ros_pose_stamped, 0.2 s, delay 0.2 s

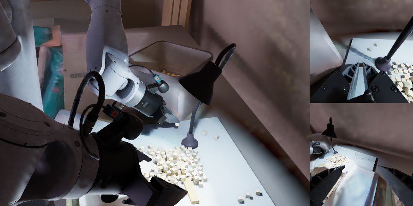R 251 -389 286, 75 34 -57, 40 -92 -1, 82. L 405 99 36, 74 6 -67, 7 -100 -1, 8. Camera 151 -793 655, 18 84 -51, 98 -21 0
right_pose: {position: {x: 0.2509, y: -0.3886, z: 0.2856}, orientation: {x: -0.867, y: -0.178, z: -0.454, w: 0.101}}
right_gripper: {position: 0.0820}
left_pose: {position: {x: 0.4046, y: 0.0991, z: 0.0360}, orientation: {x: -0.914, y: -0.030, z: -0.405, w: 0.020}}
left_gripper: {position: 0.0080}

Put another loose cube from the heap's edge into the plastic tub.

left_pose: {position: {x: 0.3643, y: 0.1079, z: 0.1207}, orientation: {x: -0.949, y: 0.035, z: -0.313, w: 0.003}}
left_gripper: {position: 0.0000}
